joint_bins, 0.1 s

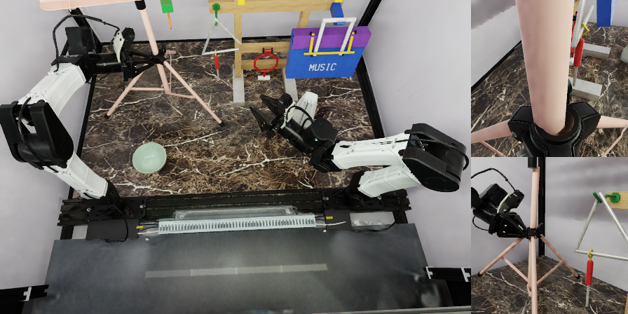R joints 62 76 23 65 12 -4, 226 -81 264, 66 72 20, 74 -67 0, 44. L joints 1 98 77 -22 61 40, 423 255 237, 36 -88 -33, -93 -38 0, 20. Camera -189 -3 878, 38 -1 -92, -4 -100 -1

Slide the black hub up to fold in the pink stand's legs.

128 128 128 128 128 128 121 127 131 132 120 130 136 0
